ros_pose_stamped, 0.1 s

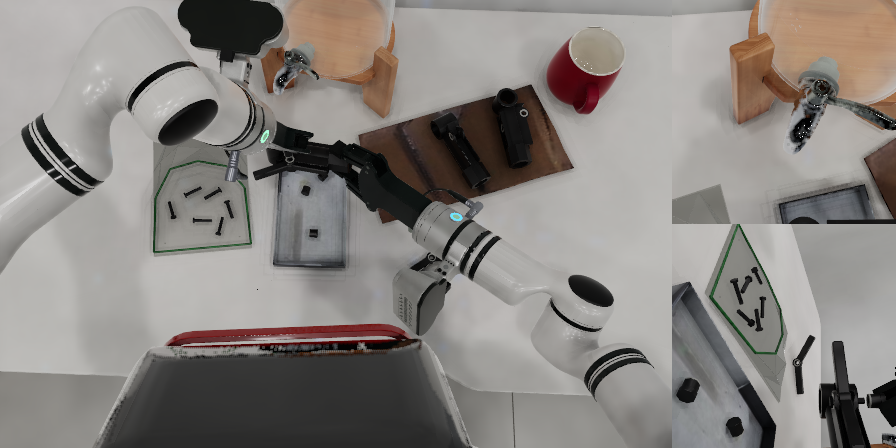R 403 -27 98, 66 70 -26, 31 6 95, 30. L 413 41 129, 29 -20 -94, -25 -96 13, 10. Camera 105 -15 796, 29 0 -96, -1 -100 0
right_pose: {position: {x: 0.4030, y: -0.0268, z: 0.0979}, orientation: {x: 0.358, y: 0.710, z: 0.582, w: 0.170}}
right_gripper: {position: 0.0299}
left_pose: {position: {x: 0.4128, y: 0.0413, z: 0.1290}, orientation: {x: 0.978, y: -0.112, z: 0.156, w: 0.083}}
left_gripper: {position: 0.0098}

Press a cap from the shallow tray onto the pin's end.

right_pose: {position: {x: 0.4029, y: -0.0268, z: 0.0979}, orientation: {x: 0.357, y: 0.710, z: 0.582, w: 0.171}}
right_gripper: {position: 0.0000}
left_pose: {position: {x: 0.4131, y: 0.0412, z: 0.1273}, orientation: {x: 0.977, y: -0.113, z: 0.157, w: 0.087}}
left_gripper: {position: 0.0000}
